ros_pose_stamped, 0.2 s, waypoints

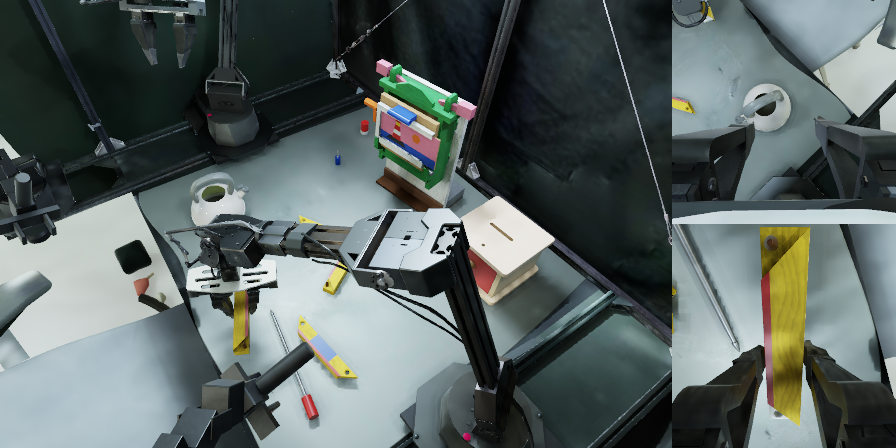R -233 -81 62, -1 0 -100, -90 44 1, 26. L -149 301 362, -33 -34 -88, -71 71 -1, 48. Camera -311 -529 794, 35 55 -76, 84 -55 -1
right_pose: {position: {x: -0.2333, y: -0.0806, z: 0.0619}, orientation: {x: 0.528, y: -0.849, z: -0.004, w: 0.002}}
right_gripper: {position: 0.0259}
left_pose: {position: {x: -0.1494, y: 0.3015, z: 0.3619}, orientation: {x: 0.370, y: -0.896, z: 0.096, w: 0.225}}
left_gripper: {position: 0.0477}

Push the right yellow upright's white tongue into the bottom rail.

right_pose: {position: {x: -0.2136, y: -0.0433, z: 0.0578}, orientation: {x: 0.479, y: -0.878, z: 0.001, w: 0.004}}
right_gripper: {position: 0.0000}
left_pose: {position: {x: -0.1494, y: 0.3015, z: 0.3619}, orientation: {x: 0.370, y: -0.896, z: 0.097, w: 0.225}}
left_gripper: {position: 0.0476}
